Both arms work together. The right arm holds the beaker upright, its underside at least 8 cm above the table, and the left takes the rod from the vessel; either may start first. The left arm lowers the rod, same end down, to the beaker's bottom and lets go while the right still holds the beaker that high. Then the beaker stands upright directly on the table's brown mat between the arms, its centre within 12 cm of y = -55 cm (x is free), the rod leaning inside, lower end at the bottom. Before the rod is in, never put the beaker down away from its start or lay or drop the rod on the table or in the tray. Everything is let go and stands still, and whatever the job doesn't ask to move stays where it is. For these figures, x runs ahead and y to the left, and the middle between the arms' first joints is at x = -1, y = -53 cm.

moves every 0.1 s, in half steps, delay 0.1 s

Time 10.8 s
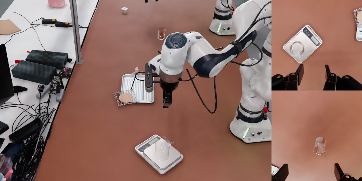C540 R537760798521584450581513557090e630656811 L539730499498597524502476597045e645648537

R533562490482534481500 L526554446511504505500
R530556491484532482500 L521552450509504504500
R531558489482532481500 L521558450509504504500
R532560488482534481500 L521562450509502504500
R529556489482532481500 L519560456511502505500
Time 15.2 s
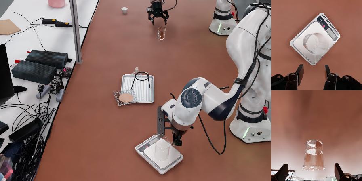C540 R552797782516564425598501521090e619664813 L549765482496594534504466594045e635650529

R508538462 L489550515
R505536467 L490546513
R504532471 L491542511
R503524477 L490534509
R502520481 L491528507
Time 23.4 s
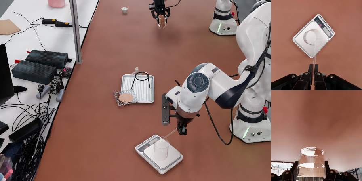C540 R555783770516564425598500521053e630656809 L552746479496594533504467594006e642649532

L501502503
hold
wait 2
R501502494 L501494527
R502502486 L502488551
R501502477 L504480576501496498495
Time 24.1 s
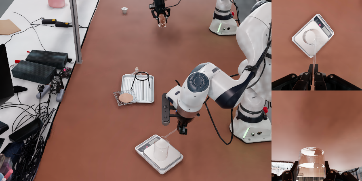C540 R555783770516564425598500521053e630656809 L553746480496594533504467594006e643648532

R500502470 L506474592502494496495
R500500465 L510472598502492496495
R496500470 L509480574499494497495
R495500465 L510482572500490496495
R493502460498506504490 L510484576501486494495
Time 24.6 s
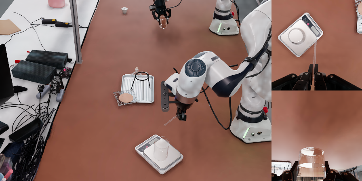C540 R557783765519564426597499523053e631656807 L553742496497594534500466594006e651648537

R493504456500506504490 L508484586501482492495
R492504464501506503490 L505486570502486494495
R493504462501506503490 L505486574503486493495
R492504459500506504490 L504486580505484493495
R491504455500506504490 L503484593506480492495
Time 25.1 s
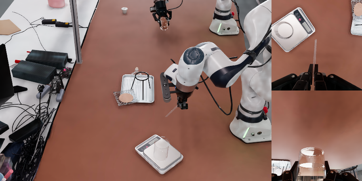C540 R558782759519563425597498523053e631656806 L555739509500594534490466594006e658648541

R491504461500506504490 L500486576506484496495
R492504459501506503490 L499486582506484496495
R492504459501506503490 L499486589509482495495
R491504455502506505490 L499486602509480493495
R492504464502506505490 L496488583509484495495
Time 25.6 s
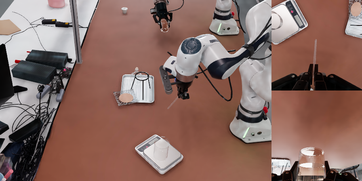C540 R559782752519563425597498523053e631656804 L557738523503594534478467592006e663648544

R493504460500506504490 L496488583509484495495
R494502458501506503490 L497486588509480495495
R493504456501506503490 L497486601511478494495
R492504464501506503490 L496486583510484498495
R491504461500506504490 L498486586509484495495
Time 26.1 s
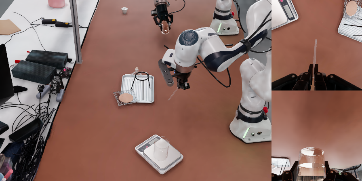C540 R559782745519564425597498523053e632656802 L558737538504593536467467588006e667649546

R492504459500506504490 L499486589509482495495
R492504453500506504490 L497486601509480493495
R493504462501506503490 L496488583509484495495
R493504460501506503490 L498486586509484495495
R492504457501506503490 L496484590511480496495
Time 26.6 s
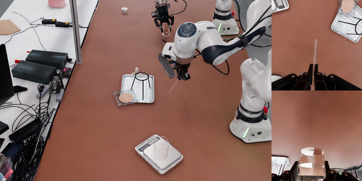C540 R560782738519564425597499523053e632656800 L559736553506592538457468584006e671650548

R492504453501506503490 L496484601511478494495
R491504461501506503490 L495486581509484495495
R492504459 L495486583508484497495
R490504458498506504490 L494486589509482495495
R488504451498506504490 L493484602511478494495
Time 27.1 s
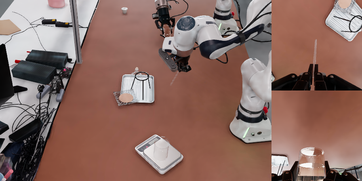C540 R561782731519564426597499523053e632656798 L561734567507591540447469579006e673651550

R489506460 L492486584510482498495
R488506458 L492486584508482497495
R487506455 L488486588508480497495
R485508450 L487486601511478496495
R483508458 L486488583509482500495
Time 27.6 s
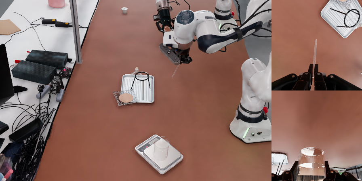C540 R563782725518564425597499523053e633656797 L563733582508590543437472572006e675652551

R482508455 L488488584510482498495
R481508453 L488486588510480498495
R480508446 L487484601511478496495
R479510452 L486484583508484497495
R480512450 L486484588508482497495
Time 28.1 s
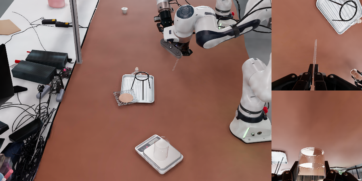C540 R564781718518564426597500523053e633656795 L564732596508589545428474565006e676652552

R479514447 L484480593511480496495
R479516443 L482476606511478494495
R479516452 L481476588511484496495
R480516450 L482476592511484496495
R479514447 L479476598511482494495
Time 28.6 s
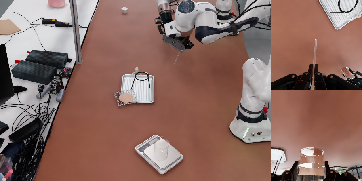C540 R564781711518565426597500523053e633656793 L566732610508588546421477556006e677652553

R479514443 L480476611512480492495
R478514451 L478478595511484494495
R480514450 L477480599511484494495
R479514447 L477478603512482492495
R480514441 L478478615513480490495
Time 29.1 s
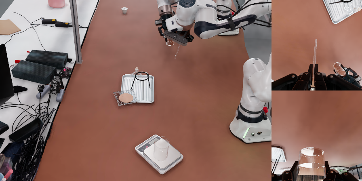C540 R565781705518565426597500523053e632657791 L567730624506587548414480548006e676652554

R481514448 L479478598512484492495
R482514446 L480478600514484493495
R482514446 L478476606515482491495
R482514442 L480476618516480489495
R480514450 L481476599513486490495
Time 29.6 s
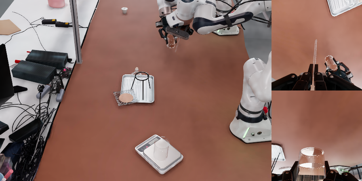C540 R566781698518565426597500523053e631658789 L568729638505586550409483538006e673652555

R481516448 L481478603513486490495
R480516446 L481478609515484491495
R482516440 L481480620516482489495
R481514448 L482480601515486491495
R482514451 L482488601515490491495
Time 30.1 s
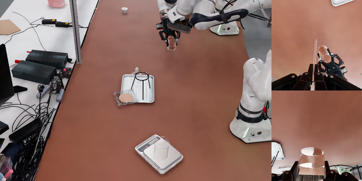C540 R566781691518565426597500523053e630659787 L569729653504585552405487529006e668651557

R480514456 L479492598514492493495
R481514459 L480496596514492493495
R480514461 L481496590511494494495
R481516463 L478492576511496496495
R481514468 L475496559508496497495
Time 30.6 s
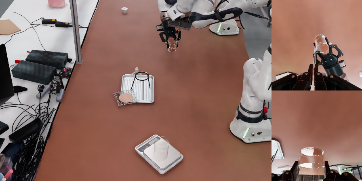C540 R566781687518565426597500523053e629660785 L570731666504584554404489524006e661650558

R482514471 L471498546508498497495
R481514472 L470500539507498499495
R481514472 L471500536507498499495
R483514473 L472500534507498499495
R483514475 L474498535507498499495
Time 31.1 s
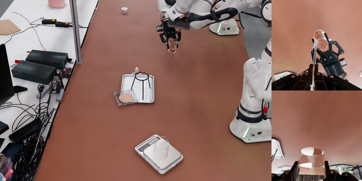C540 R566781685518565426597500523053e628661784 L570734671505584555403490524006e655649559

R483514475 L473498532507498499495
R483514475 L474494530507498499495
R482514477 L474490526506498501495
R483514479 L474486524506498501495
R483514479 L473484521506498501495
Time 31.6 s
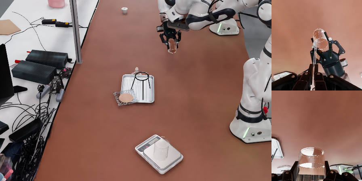C540 R567781684518565426597500523053e628661784 L570737673505584555403490524006e652649559

R482514481 L474482519506498501495
R482514481 L474482519507498499495
R482514481 L474482519507498499495
R482514481 L476482520507498499495
R486512483 L476482520506498501495
R490510489 L476482520506498501495
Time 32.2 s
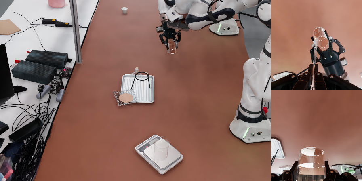C540 R565782682516565425598500521053e627662783 L570737673505584555403490524006e652649559

R492506494 L477482518506498501495
R494500498 L477482518506498501495
R496498500 L475484517506496501495
R497496501 L475484517506496501495
L475484517506498501495
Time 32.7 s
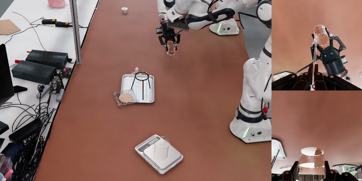C540 R564783681516564425598500521053e626663783 L570736673505584555403490524006e651649559

L477484518506498501495
L477484518506498501495
L477484518506498501495
L477484518507498499495
L477484518507498499495
L480486515507498499495
L483488514506498501495
L484488513
L485488513
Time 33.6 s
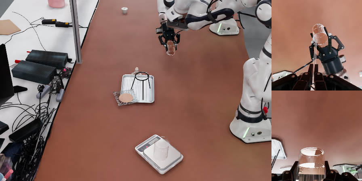C540 R564783681516564425598500520053e626663783 L568736674505583556403490523006e651649559

L485488513
L485488513
L486488511
L485510520
L484530526
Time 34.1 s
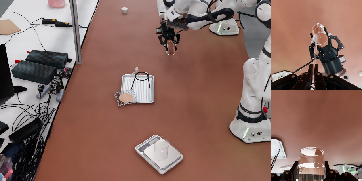C540 R564783681516564425598500521053e626663783 L568736674504583556403490523006e650649559

L485556530
L485574530
L485560524
L485556524
L486548522
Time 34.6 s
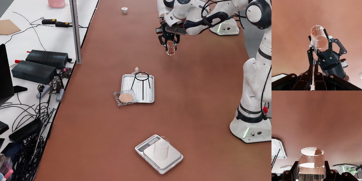C540 R564783681516564425598500521053e626663783 L568746678504583556403489523006e641650559

L486544522
L489538519
L492532518
L493528517
L492524514
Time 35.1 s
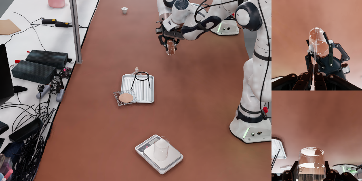C540 R564783681516564425598500521053e626663783 L567753680504582557403489523006e632651559

L492522514
L491522511
L491522511
L490520509
L491514507
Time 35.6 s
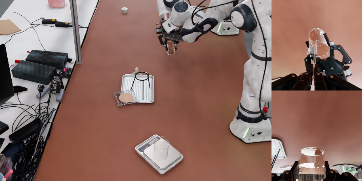C540 R564783681516564425598500521053e626663783 L567757681505582557403489523006e628652559

L489510504
L490506502
L490504502
L490502502
L488502502
L488502502
L488502502
L488502502
